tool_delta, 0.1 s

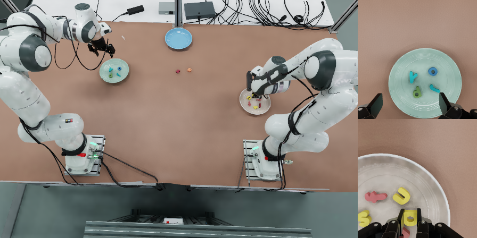R 498 1174 648, 0 100 0, 8 1 100, 23. L -455 1057 858, 0 100 0, 99 0 -12, 89. Camera 1198, 1 93 38, 100 -1 0

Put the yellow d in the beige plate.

R500498500500500500477 L500500500500500500501
